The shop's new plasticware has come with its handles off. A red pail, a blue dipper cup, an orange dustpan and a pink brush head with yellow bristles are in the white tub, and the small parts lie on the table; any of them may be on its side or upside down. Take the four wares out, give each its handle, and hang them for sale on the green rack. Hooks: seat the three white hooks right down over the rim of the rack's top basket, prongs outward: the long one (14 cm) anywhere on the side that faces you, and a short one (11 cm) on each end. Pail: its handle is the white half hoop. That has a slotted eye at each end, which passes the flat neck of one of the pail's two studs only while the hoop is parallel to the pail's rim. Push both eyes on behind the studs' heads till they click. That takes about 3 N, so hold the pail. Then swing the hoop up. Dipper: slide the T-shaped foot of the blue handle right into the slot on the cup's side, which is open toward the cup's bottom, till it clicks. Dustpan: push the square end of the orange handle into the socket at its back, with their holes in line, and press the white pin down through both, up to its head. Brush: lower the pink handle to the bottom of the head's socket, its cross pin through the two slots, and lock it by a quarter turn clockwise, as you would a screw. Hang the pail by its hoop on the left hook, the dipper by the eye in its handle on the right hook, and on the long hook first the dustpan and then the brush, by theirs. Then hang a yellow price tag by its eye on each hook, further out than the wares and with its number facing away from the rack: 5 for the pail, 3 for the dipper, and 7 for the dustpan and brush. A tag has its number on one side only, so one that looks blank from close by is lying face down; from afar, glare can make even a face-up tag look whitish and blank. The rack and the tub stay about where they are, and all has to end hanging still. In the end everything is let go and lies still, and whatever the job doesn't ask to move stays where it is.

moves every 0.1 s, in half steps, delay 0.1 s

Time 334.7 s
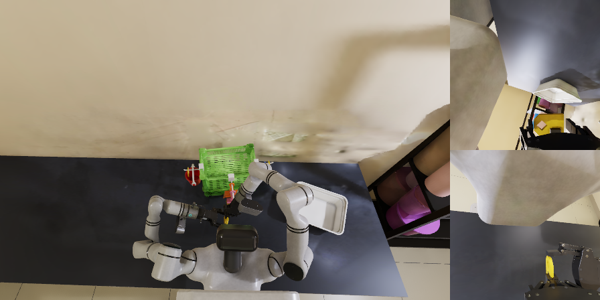C557 R498779336458585468410459510004e556682323 L498779333592539491496532595063e412781303

hold
L488496500
L478492502
L472490503
L472490503
L474490503
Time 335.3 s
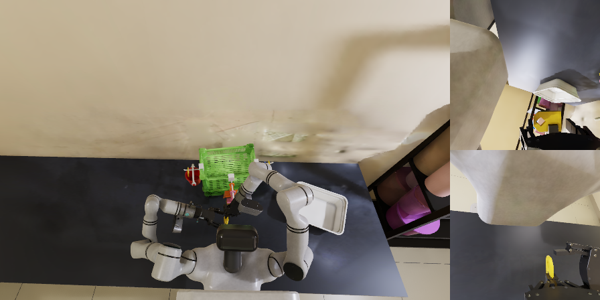C557 R498779336458585468410459510004e556682323 L494777334592539490496532595063e410779303

L482494502
L466466503
L446434505
L462454505
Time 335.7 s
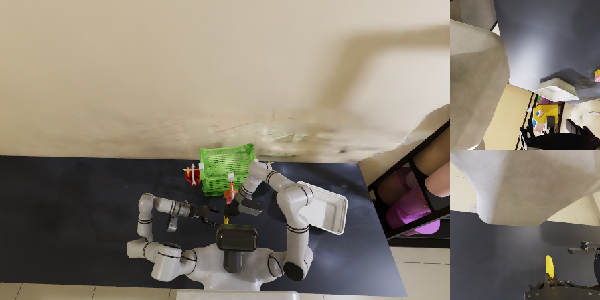C557 R498779336458585468410459510004e556682323 L488772334592538490496533594063e406776304

L488488500
hold
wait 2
R500502500496504500496e500502502
R500506498486512502496e506512514
